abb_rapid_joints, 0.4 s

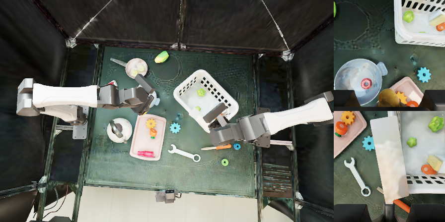R joints 21 82 76 -71 12 64, -82 -199 176, 13 28 -95, 67 -73 -13, 15. L joints 5 82 62 -37 -10 -36, 50 127 133, 25 -50 -83, -71 -68 20, 31. Camera -155 15 1030, 21 1 -98, 4 -100 0
T_ROB_R: MoveAbsJ [21.1,82.0,76.5,-70.8,11.9,64.0], vmax, fine, tool0;
T_ROB_R: g_MoveTo 15.2;
T_ROB_L: MoveAbsJ [4.7,81.9,61.9,-37.3,-10.4,-36.4], vmax, fine, tool0;
T_ROB_L: g_MoveTo 30.5;

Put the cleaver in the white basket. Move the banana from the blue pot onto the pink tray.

T_ROB_R: MoveAbsJ [-4.3,82.8,76.5,-67.5,5.9,40.9], vmax, fine, tool0;
T_ROB_R: g_MoveTo 0.0;
T_ROB_L: MoveAbsJ [-5.5,95.9,77.6,-56.0,-1.9,-55.3], vmax, fine, tool0;
T_ROB_L: g_MoveTo 13.5;
